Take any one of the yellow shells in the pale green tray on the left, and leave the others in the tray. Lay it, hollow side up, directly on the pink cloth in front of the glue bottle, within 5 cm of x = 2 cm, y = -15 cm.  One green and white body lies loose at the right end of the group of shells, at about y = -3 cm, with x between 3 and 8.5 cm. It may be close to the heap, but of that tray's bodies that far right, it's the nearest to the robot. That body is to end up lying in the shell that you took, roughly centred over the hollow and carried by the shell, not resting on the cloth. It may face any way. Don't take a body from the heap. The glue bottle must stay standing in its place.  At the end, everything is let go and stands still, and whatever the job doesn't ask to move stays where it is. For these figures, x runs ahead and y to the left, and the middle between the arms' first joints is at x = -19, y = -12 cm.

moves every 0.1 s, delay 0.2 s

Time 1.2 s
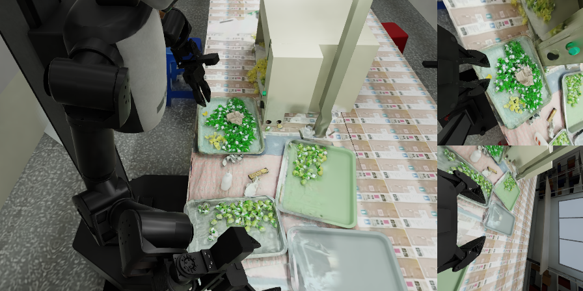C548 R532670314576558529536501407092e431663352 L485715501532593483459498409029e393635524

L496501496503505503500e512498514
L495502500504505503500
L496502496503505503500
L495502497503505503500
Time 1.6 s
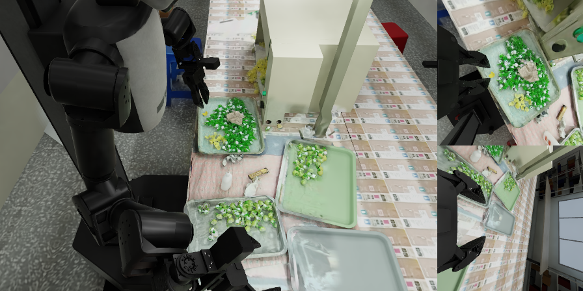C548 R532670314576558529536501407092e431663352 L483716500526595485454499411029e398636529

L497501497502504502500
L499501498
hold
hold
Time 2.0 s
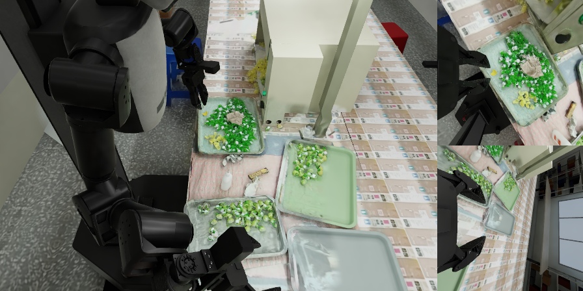C548 R532670314576558529536501407092e431663352 L482717499522597487449500414029e401636531

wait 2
L503507499500498500500
L504513499500496500500
L504514498500495500500
L503508498500497500500
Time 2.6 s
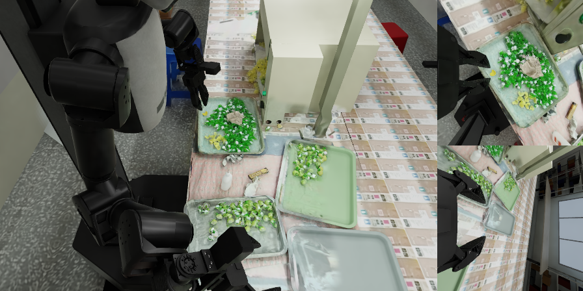C548 R532670314576558529536501407092e431663352 L482720499523597488452500413029e401638530

L502507498500498500500
L501507499500497500500
L501508498
L502506498e502501501
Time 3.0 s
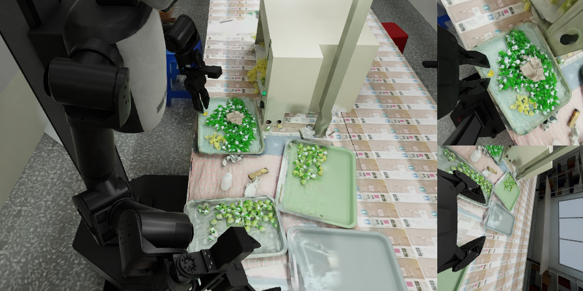C548 R532670314576558529536501407092e431663352 L483723498523597489455501411029e402641527

L501506499
L500506500
L499506500
L498505499
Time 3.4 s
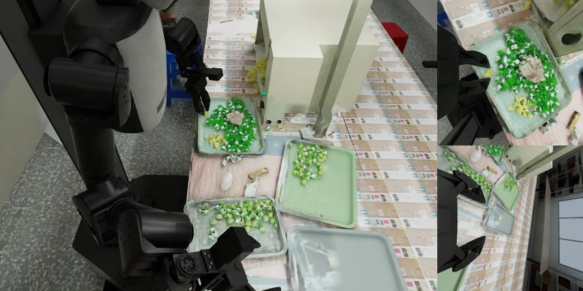C548 R532670314576558529536501407092e431663352 L485725498524596489456501410029e402641527

L497504499500499501481
L496502500500499501481
L496502500500500501486e502497506
L497501500500500501488e503496506
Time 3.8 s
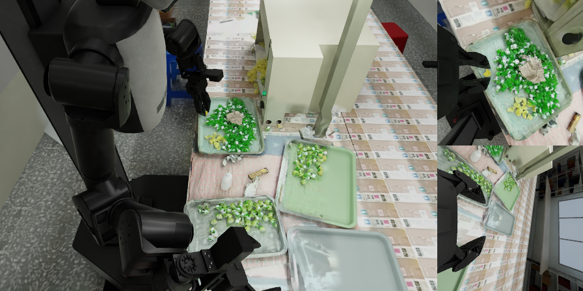C548 R532670314576558529536501407092e431663352 L485725498524596489456501410022e403641527

L497502502500500501488
L497501502500499501488
L497501501
L497501501
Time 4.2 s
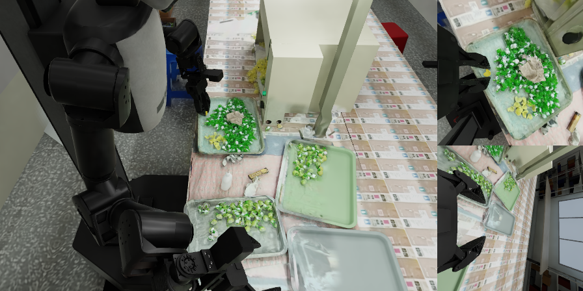C548 R532670314576558529536501407092e431663352 L485725498524596489456501410022e403641528

L498501500
L498501500
L498501500
L498501500
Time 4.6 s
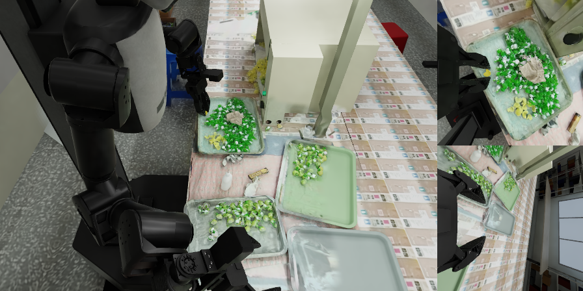C548 R532670314576558529536501407092e431663352 L485725498524596489457501410022e403641528

hold
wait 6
L499488499500501501490
L499475497
L506474482499504498490
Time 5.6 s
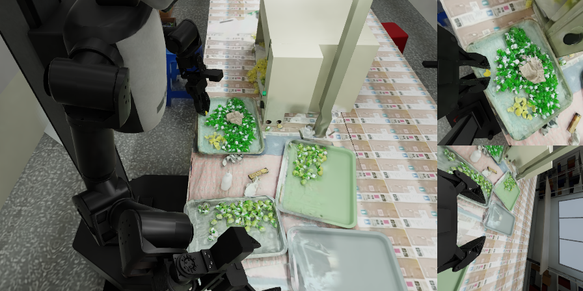C548 R532670314576558529536501407092e431663352 L483725498522597489457500410022e404641528

L512481472500506496490
L511485468501506498490
L511491467500505498490e537507510
L511495464500505498490
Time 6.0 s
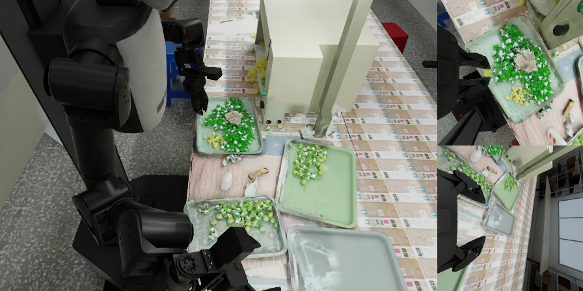C548 R532670314576558529536501407092e431663352 L483717488521597487451499413022e411642531

L508498460499506499490
L507498472499504499490e523506501
L506497473499503499490e523505501
L506498469500504499490
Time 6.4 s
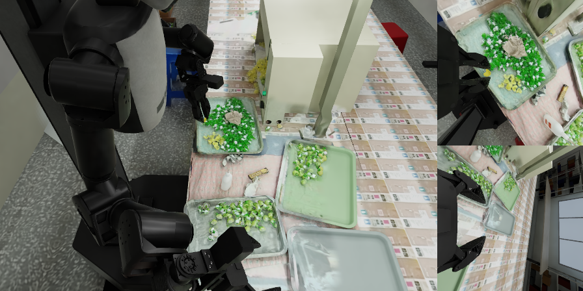C548 R532670314576558529536501407092e431663352 L485717475521597486445500416022e422647531

L506498460498505499490
L505497472498504499490e524504499
L505497472499504499490e528501502
L506497469500505499490
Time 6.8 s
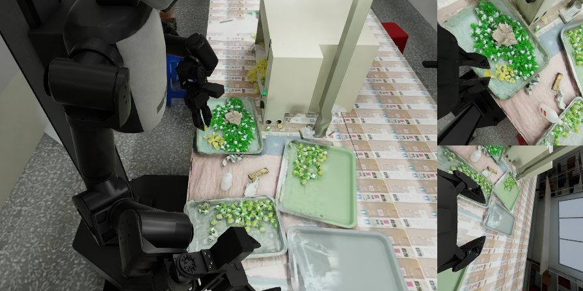C548 R532670314576558529536501407092e431663352 L486717464520597484441499420022e431651528

L504497460499505499490
L505497473499503499490
L504497471499503500490e529500496
L506497467499504499490e536500493
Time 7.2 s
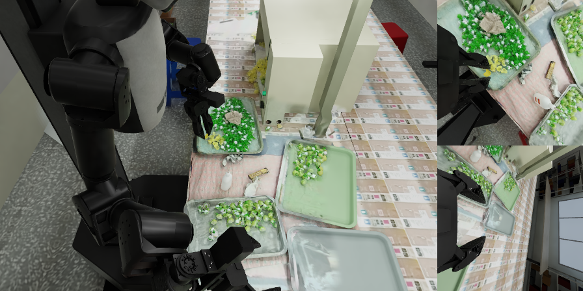C548 R532670314576558529536501407092e431663352 L486717452519597484435500424022e441653524

L505497463500506499490
L504497475500503499490
L504497472499503499490
L505498467499504499490e530500484
